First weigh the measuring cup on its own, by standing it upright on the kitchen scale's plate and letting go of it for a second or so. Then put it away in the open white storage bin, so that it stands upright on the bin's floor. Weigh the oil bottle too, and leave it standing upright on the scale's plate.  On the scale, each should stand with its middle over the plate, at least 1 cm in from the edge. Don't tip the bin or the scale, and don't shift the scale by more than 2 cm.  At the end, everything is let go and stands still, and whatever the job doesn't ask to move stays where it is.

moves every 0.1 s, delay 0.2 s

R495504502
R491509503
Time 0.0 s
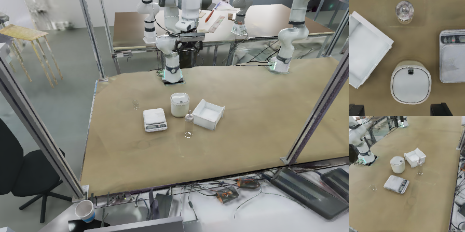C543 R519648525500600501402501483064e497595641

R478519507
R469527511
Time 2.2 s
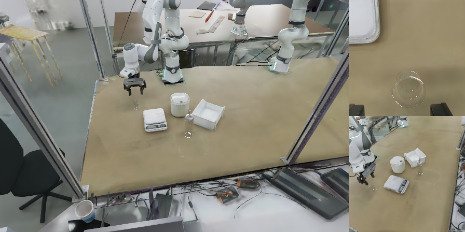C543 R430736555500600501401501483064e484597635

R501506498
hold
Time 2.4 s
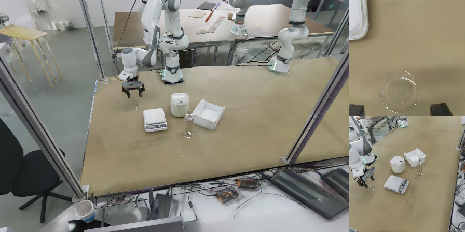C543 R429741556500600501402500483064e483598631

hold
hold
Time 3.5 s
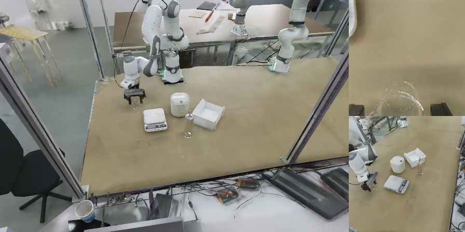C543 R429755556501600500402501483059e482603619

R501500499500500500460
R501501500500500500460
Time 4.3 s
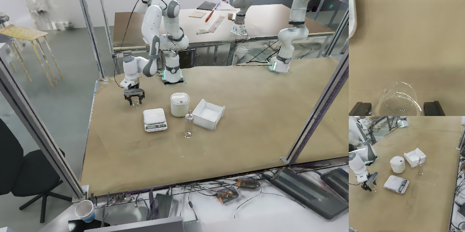C543 R429752555501600500402501483052e483602622

R527462476
R537469467
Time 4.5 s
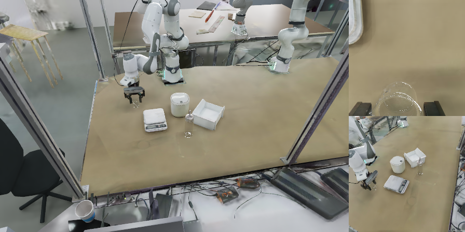C543 R433743552501600499402501483052e484599628

R545482459
R545489458
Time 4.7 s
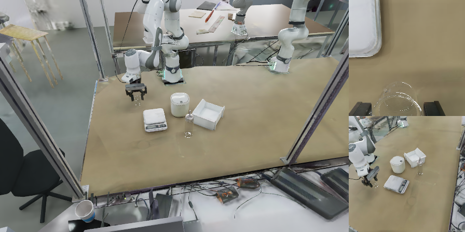C543 R439739546501600499402501482052e486598629

R542497459
R543501457
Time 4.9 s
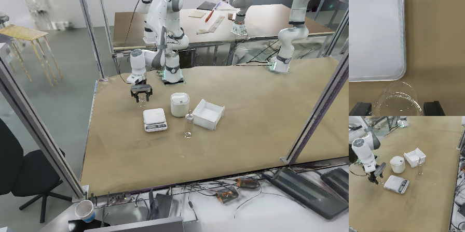C543 R450736538501600499402501482052e488599628

R535510465
R526517473
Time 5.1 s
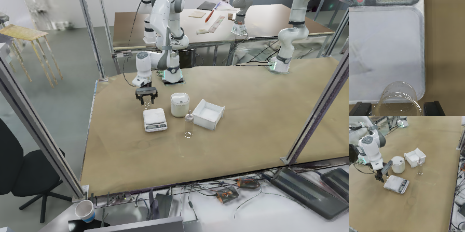C543 R459737529501600500402501482052e490600623

R510520488
R503516493
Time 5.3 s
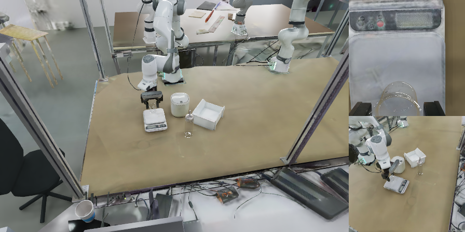C543 R465740524501600500402501482052e492602618

R499508498
R499504498
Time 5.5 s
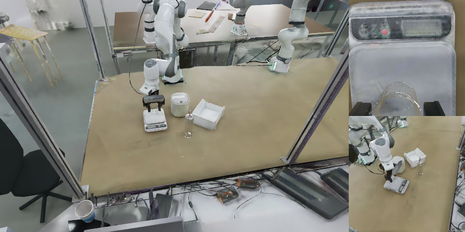C543 R466744523501600500402501483052e493604615

R499502499
R499502499
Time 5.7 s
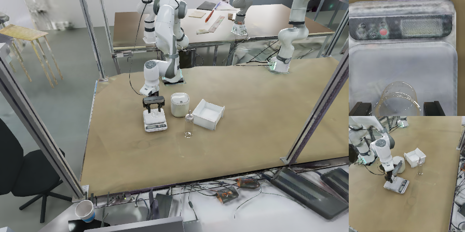C543 R466745523501600500402501483052e493604614

R499502499
R499502499
R499502499
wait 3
R500501499500500500514
R500501499500500500513
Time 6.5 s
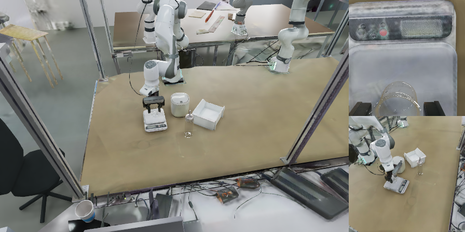C543 R466745522501600500402501483052e493604614

R500501499500500500513
R499500499500500500509
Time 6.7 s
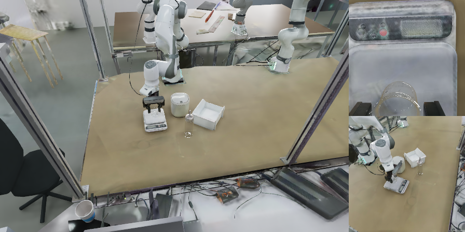C543 R466745522501600500402501483058e493604613

R499498499
R500498501
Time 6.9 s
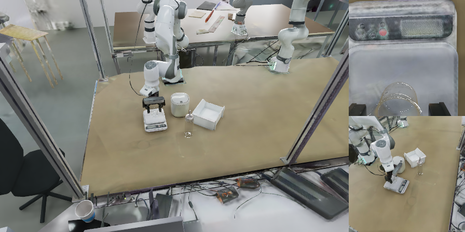C543 R466745522501600500402501483064e493605613

hold
hold
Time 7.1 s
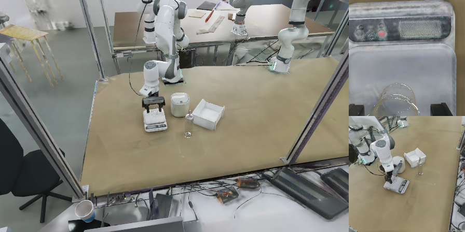C543 R466745522501600500402501483064e493605613

hold
hold
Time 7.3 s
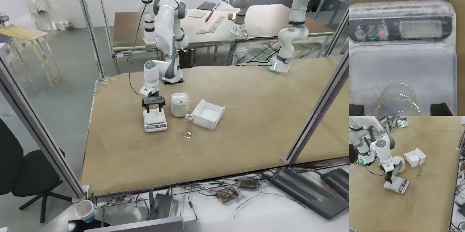C543 R466745522501600500402501483064e493604614

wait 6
R500500500500500500460
R500500500500500500460
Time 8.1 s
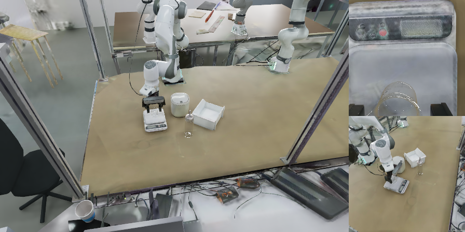C543 R466745522501600500402501483064e493604614

R500500500500500500460
R500500500500500500460
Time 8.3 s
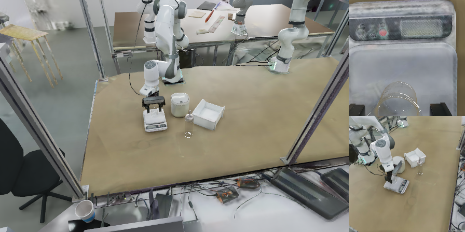C543 R466745522501600500402501483056e493604614

R500501500500500500460
R500501500500500500460
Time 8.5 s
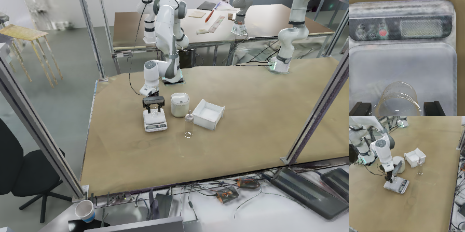C543 R466745522501600500402501483052e493604614

R500494500500500500460
R500487500
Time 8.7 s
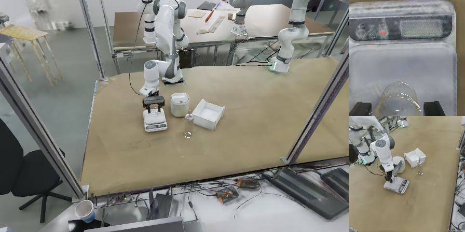C543 R466745522501600500402501483052e493604614

R506469498500498500490
R512457496500495500490
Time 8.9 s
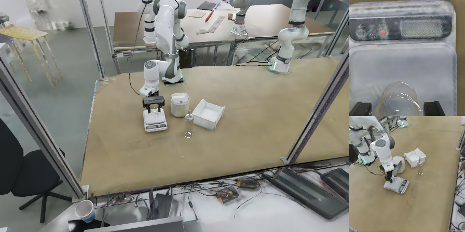C543 R466741522501600500402501482052e493603616

R531455490500491500490
R545462486501489501490
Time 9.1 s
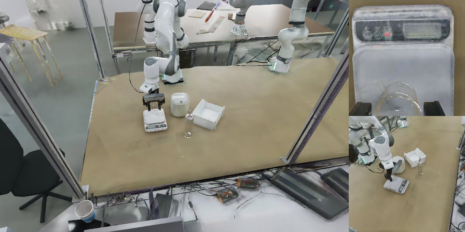C543 R469734521501600499402501479052e493601620

R558478481501486501490
R559488479501485500490
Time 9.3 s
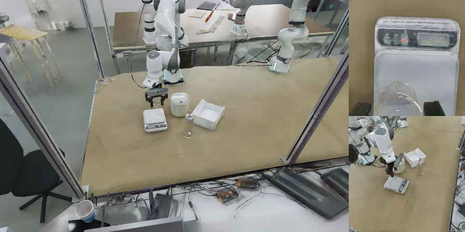C543 R482724518501600500405501468052e495600624

R559496482500484500490
R561498484500483500490
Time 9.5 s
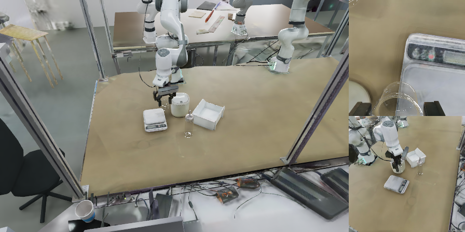C543 R494723514500600500410500457052e497600622

R565497493500483500490
R563496499501483500490
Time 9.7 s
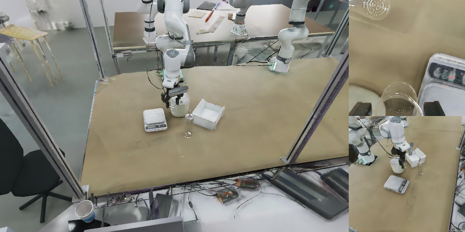C543 R505722512500600500415500448052e500601621

R561496508500482500490
R562496513500482500490
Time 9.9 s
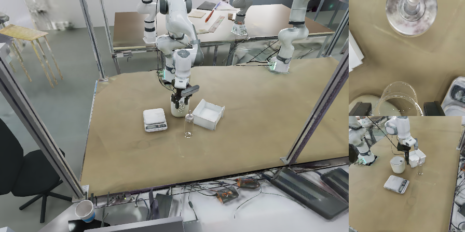C543 R519722512500600500422501437052e502601620

R560499521500484500490
R558500526500485500490
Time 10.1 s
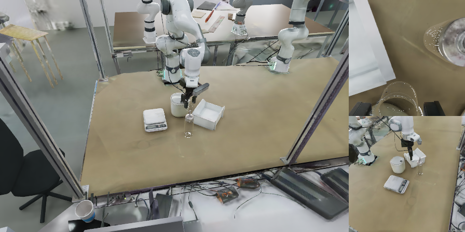C543 R536721516500600501434501425052e505601621

R552513527500487500490
R550526524500489499490
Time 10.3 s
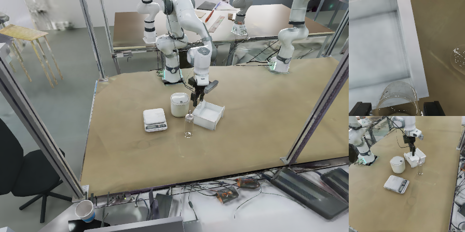C543 R545721521500600501441501420052e507601623

R536546517500492500490
R527557510499495500490
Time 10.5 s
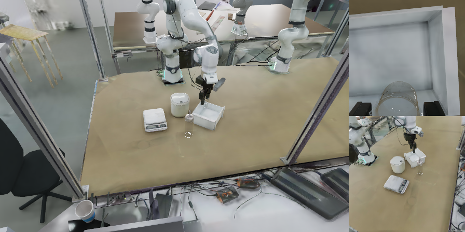C543 R558728528500600501449501414052e511602622

R513555503
R508547501
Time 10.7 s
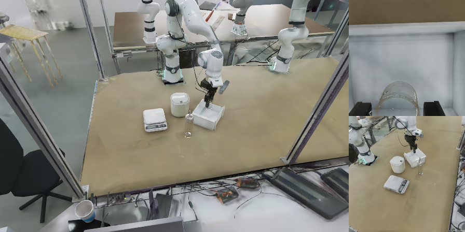C543 R562738530500600501451501413052e513604618

R502529498
R502519498
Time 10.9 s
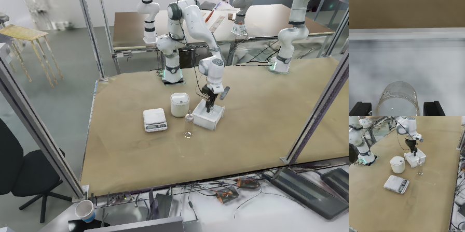C543 R563748530500600501452501413052e516607613

R501509498
R501506498
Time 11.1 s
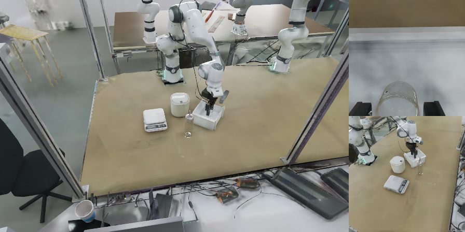C543 R563753530500600501452501413052e517609611

R501503498
R501502498
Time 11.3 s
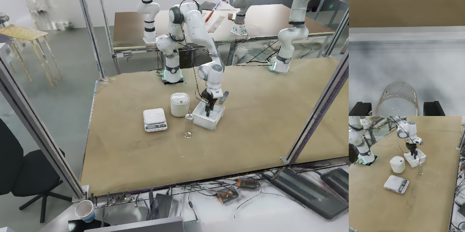C543 R563754530500600501452501413052e518610610

R501502498
R501502498
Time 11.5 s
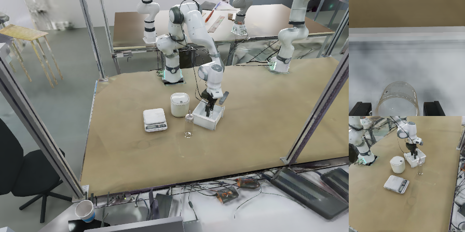C543 R563754530500600501452501413052e518610610

R501502498
R501502498
R500502499
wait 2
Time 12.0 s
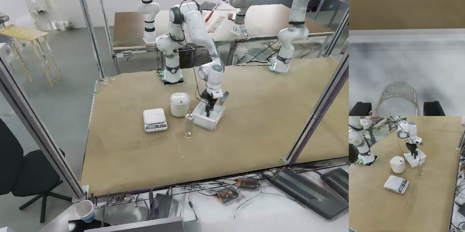C543 R563754530500600500452501413052e518610610

R500501500500500500514
R500501500500500500513
R500501500500500500513
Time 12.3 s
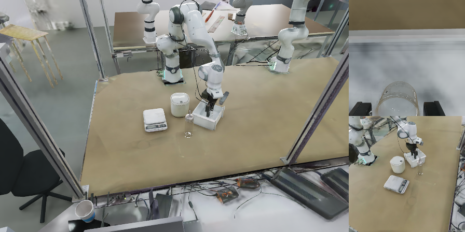C543 R563754530500600500452500413053e518610610

R500500500500500500509
R500498500
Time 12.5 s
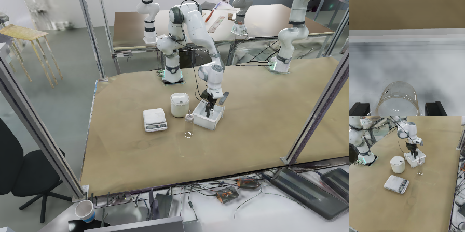C543 R563755530500600500452501413061e518610610

R500498500
hold
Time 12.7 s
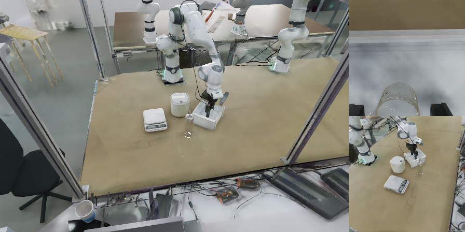C543 R564754530500600500452500413064e518610610

hold
hold
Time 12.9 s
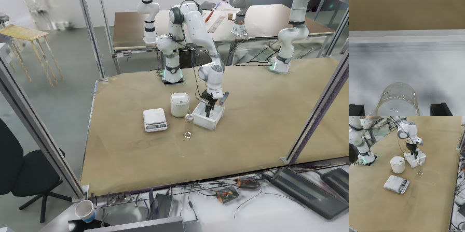C543 R564754530500600500452500413064e518610610

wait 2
R500493500
R500486500
R498467499
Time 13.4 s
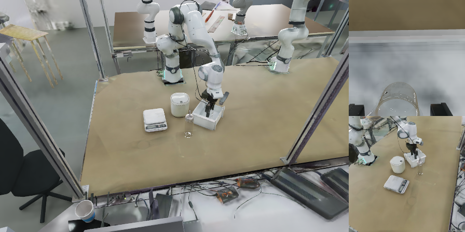C543 R564754530500600500452500413064e518610610

R497455498
R489444490
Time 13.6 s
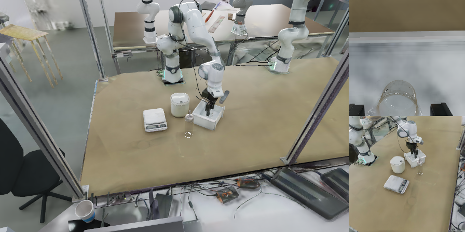C543 R563748530500600500451500413064e516607613

R482442483
R474448473
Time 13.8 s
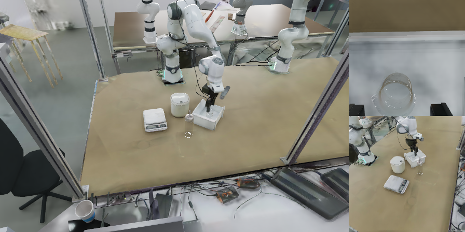C543 R562736528500600500451500413064e513604618

R471453470
R468460465
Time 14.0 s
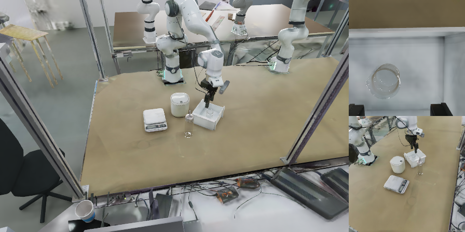C543 R556724522500600500451500413064e510602620

R465462463
R464466460
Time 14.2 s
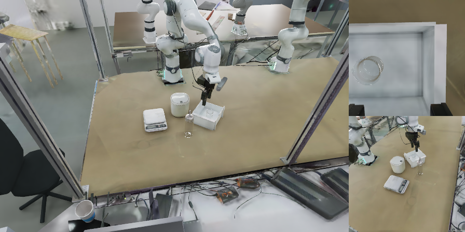C543 R547712513500600500451500413064e507602620

R464470458
R464477457
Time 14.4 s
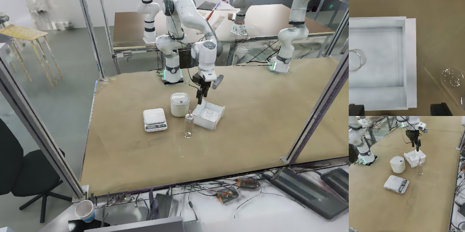C543 R540707507500600500451500413064e506603618

R463482458
R473502468
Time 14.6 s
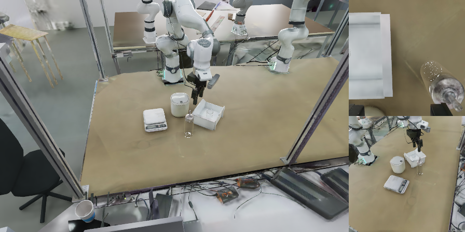C543 R532701498500600500451500413064e505605613

R483518476
R495525489
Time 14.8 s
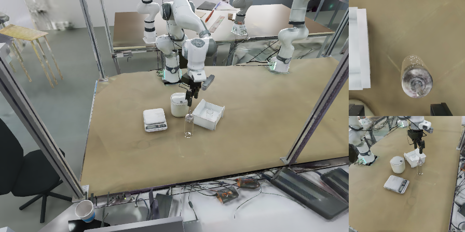C543 R524700490500600500451500413064e505608608

R500519495
R503507500
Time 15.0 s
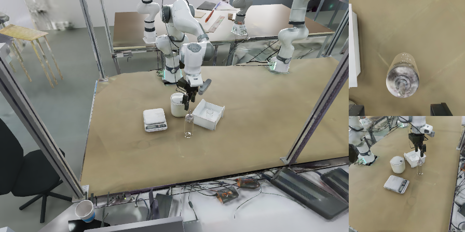C543 R522706488499600501451500413064e505610605

R503502500
R502500499
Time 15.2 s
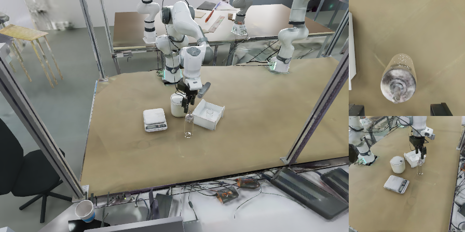C543 R523708488500600501451500413064e505611604

hold
R502501500
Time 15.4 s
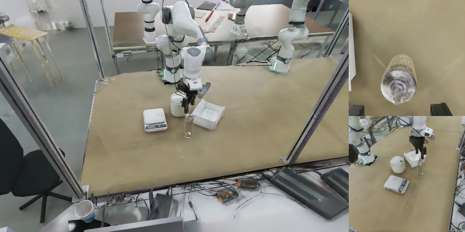C543 R523707488500600501451501413064e505611604

R502501500
hold
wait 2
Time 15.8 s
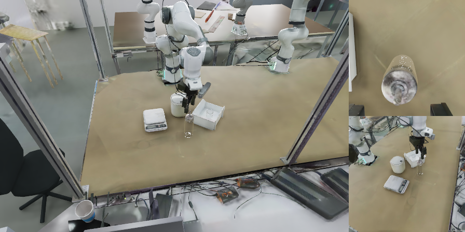C543 R523708488500600501451501413064e505611604

R501506499
R503512499
